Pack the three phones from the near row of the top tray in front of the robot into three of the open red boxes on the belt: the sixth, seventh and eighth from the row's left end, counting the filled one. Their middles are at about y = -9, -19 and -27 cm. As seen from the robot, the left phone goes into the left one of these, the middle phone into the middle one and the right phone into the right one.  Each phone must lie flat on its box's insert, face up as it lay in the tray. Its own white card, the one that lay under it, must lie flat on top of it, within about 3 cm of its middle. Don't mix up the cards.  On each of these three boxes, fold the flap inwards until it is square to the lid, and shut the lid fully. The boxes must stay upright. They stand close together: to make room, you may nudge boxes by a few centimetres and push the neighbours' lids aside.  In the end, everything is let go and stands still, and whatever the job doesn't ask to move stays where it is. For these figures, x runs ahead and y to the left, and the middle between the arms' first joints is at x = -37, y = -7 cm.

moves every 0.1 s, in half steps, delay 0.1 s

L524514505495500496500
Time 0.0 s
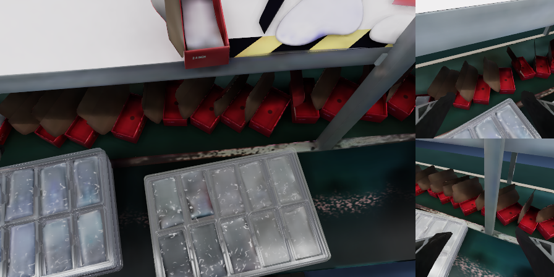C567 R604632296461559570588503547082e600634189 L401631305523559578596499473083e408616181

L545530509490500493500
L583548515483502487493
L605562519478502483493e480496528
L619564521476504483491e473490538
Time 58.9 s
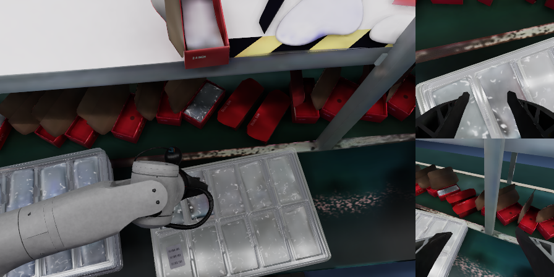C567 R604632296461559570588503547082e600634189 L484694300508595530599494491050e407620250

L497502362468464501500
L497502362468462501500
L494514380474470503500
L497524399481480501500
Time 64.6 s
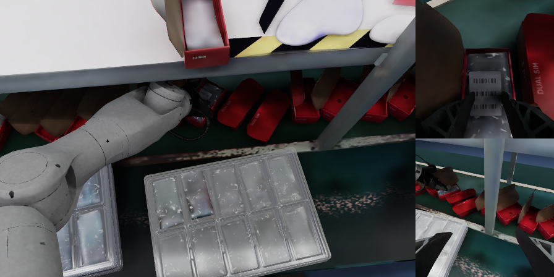C567 R604632296461559570588503547082e600634189 L497706370532580551584500447041e436618277

L504504495e500510494
L504504495
L501502496
hold
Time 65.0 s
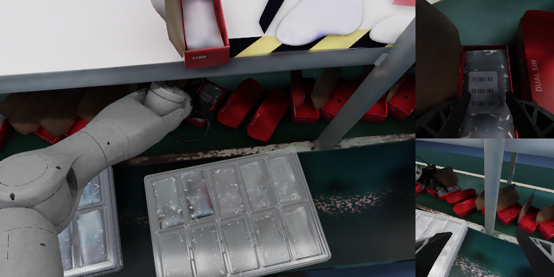C567 R604632296461559570588503547082e600634189 L497707369532580551585500447047e436619277

hold
hold
hold
hold
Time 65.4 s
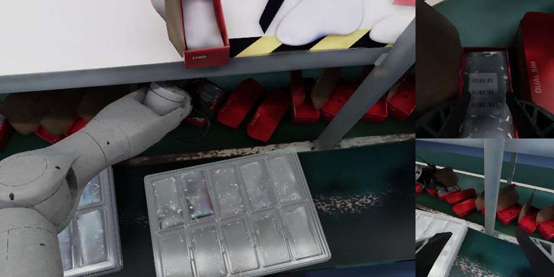C567 R604632296461559570588503547082e600634189 L497707369532580551585500447047e435619276

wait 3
L494484490
L487468480
L465450455507500496483
L447440431515500492483
L418450421515500492472
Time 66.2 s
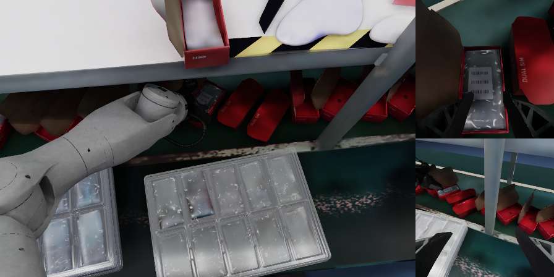C567 R604632296461559570588503547082e600634189 L494699362534577553584500446036e425616271

L405458423513500491481
L393464459513498491478e418482408
L388472493515498492487e443488422
L402478537515496490500
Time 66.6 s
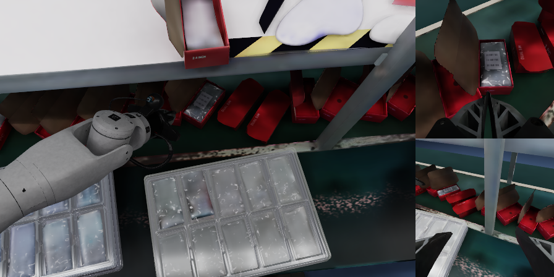C567 R604632296461559570588503547082e600634189 L476690351540568561583500445002e406612255

L418488562513498491500
L471490567509498496500
L515492556
L552490552
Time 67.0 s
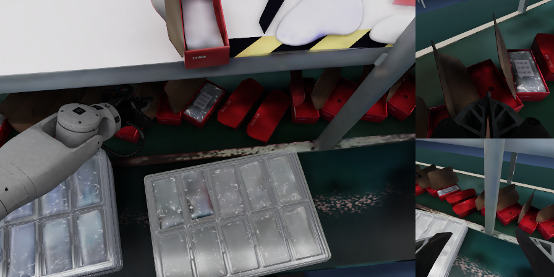C567 R604632296461559570588503547082e600634189 L465688361542562566584500446000e405612254

L546490557
L557486533e532522528
L566482508e521522512
L557496489
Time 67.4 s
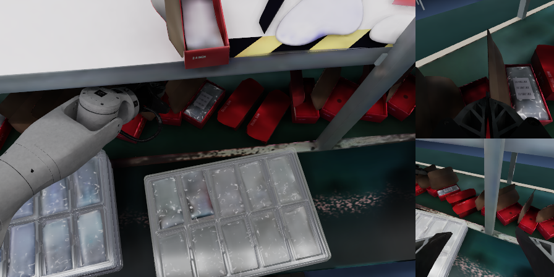C567 R604632296461559570588503547082e600634189 L474686369541562567584501446000e411615260

L540508482
L526518482
L525524484
L525518486
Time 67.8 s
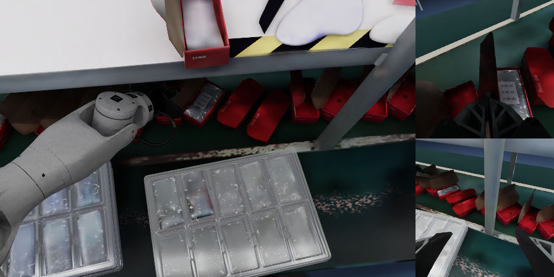C567 R604632296461559570588503547082e600634189 L481687367542561567584501446000e413618261

L522510488
L520504489
L520506489
L513504491
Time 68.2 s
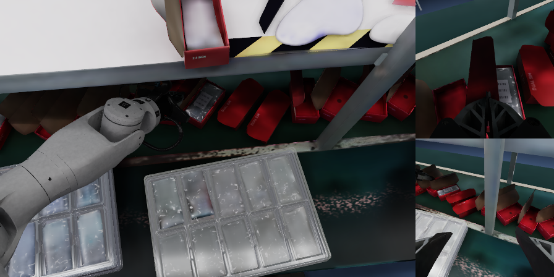C567 R604632296461559570588503547082e600634189 L485689365542561567584501446000e414619260

L508504494
L502502499
hold
hold
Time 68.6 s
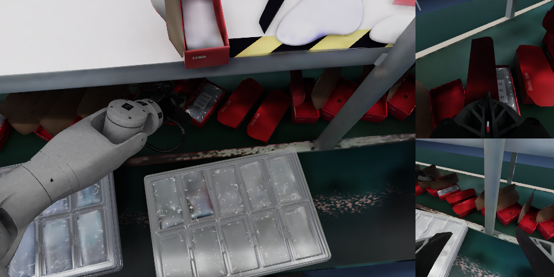C567 R604632296461559570588503547082e600634189 L486689364542561567584501446000e414619260

hold
L483490508
L467476515498500499500
L445494532
L438516543
L467534522
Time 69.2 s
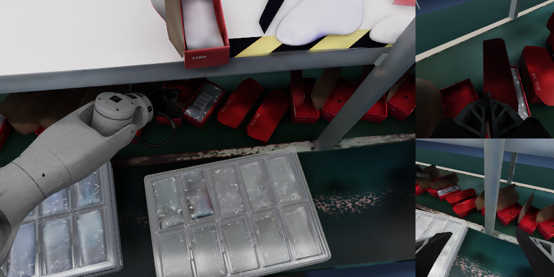C567 R604632296461559570588503547082e600634189 L480688367543562566584499446000e413618261

L499534502
L532522482
L541508472
L555502466e506522487
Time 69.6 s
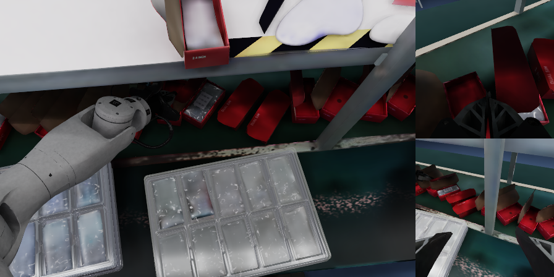C567 R604632296461559570588503547082e600634189 L480694367542562567585500447000e415620261

L558506464e508526486
L556522464
L551532467
L541544472
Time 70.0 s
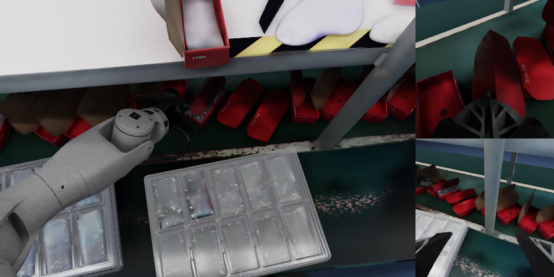C567 R604632296461559570588503547082e600634189 L490696361542562566584500446000e417624259

L538552477
L518548486
L508538494
L500524500
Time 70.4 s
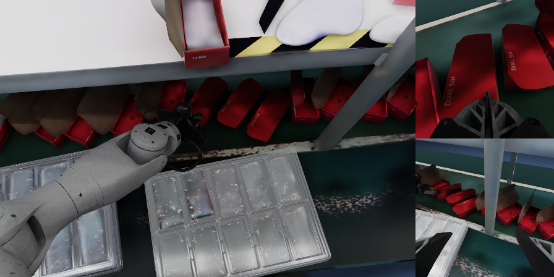C567 R604632296461559570588503547082e600634189 L495705357543562566584500446000e421629259

L500518500
L500508500
L500506500
L499506498
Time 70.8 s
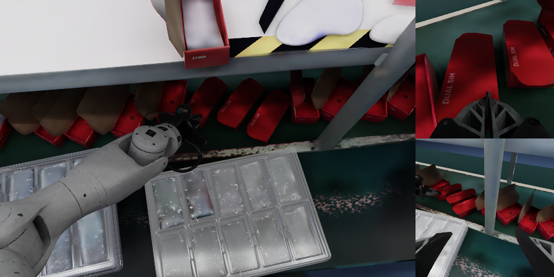C567 R604632296461559570588503547082e600634189 L496707358543561566584500446000e422630259

L499506498
L499506498
L499506498
L499506498
L499506498
L490486485
L481468472
L468440458500500500514
L461422447501500498508
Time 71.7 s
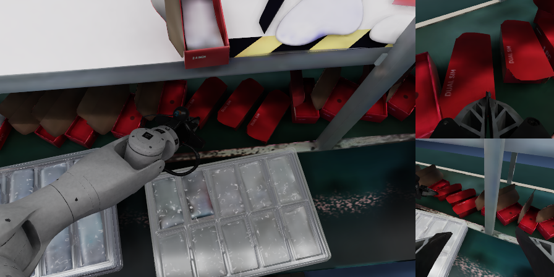C567 R604632296461559570588503547082e600634189 L494704353543562566584500446002e417627256

L454422443502500499516
L452432443502500501510
L454442441500500500523e448466435
L456442442500498500517e452464434
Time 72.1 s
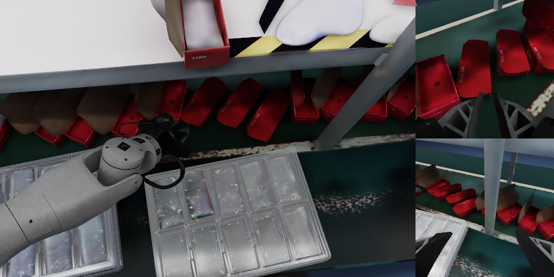C567 R604632296461559570588503547082e600634189 L486689341543562566584499445022e405619246

L457446440500498500525
L457446440500500500518
L463454454502500501519
L471464465502500501510
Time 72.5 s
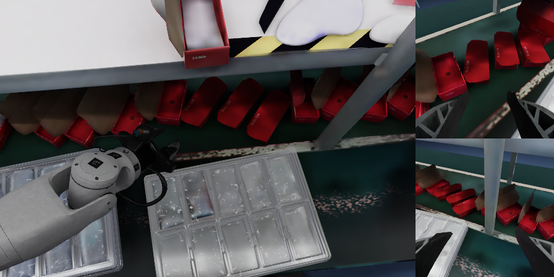C567 R604632296461559570588503547082e600634189 L478679329543562566584499446052e396611235

L485480481500500500505
L493490496
L501494502
L501494502
